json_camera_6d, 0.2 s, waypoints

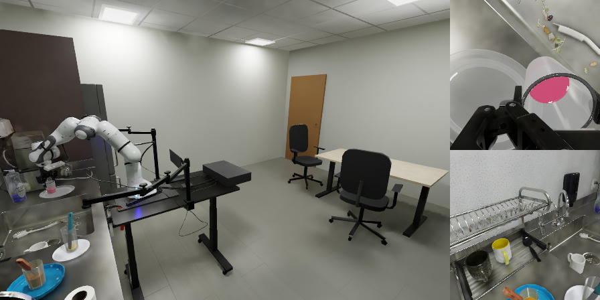R -1358 269 1617, -1 95 30, -21 29 -93, 68. Camera 984, 0 -97 -26
{"arm": {"position": [-1.358, 0.269, 1.617], "rotation": [0.977, 0.071, -0.202, -0.214, 0.291, -0.932], "gripper": 0.068}}

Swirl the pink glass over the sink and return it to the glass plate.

{"arm": {"position": [-1.400, 0.257, 1.686], "rotation": [0.982, 0.050, -0.181, -0.188, 0.256, -0.948], "gripper": 0.027}}
